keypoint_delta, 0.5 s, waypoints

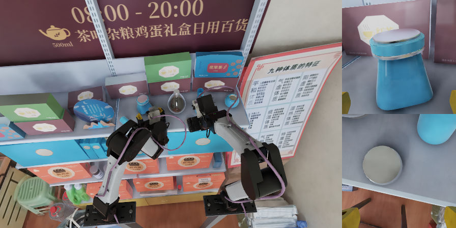R 111 799 500, -14 86 49, 96 0 28, 72. L -139 823 582, -43 2 90, 90 7 43, 85. Camera 867, -2 82 57, 100 3 0

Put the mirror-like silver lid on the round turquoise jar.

R481500516487498492491499508 L491469483467513486522526507
